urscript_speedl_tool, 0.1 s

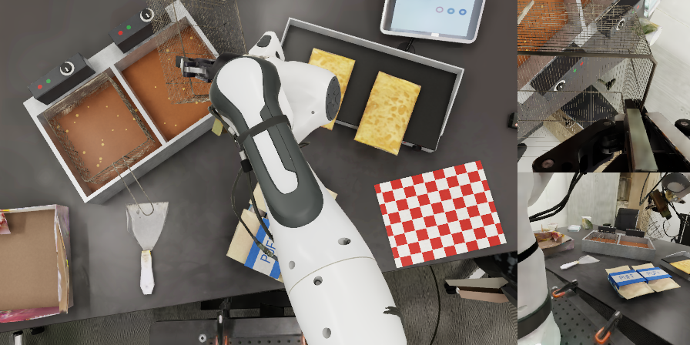R -187 728 322, -81 44 39, -57 -75 -33, 5. Camera 1072, -5 99 13, 100 5 0

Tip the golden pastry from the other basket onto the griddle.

speedl(in_tool([0.023, 0.044, 0.070, 0.26, 0.17, -0.22]), a=5)
rq_move(255)
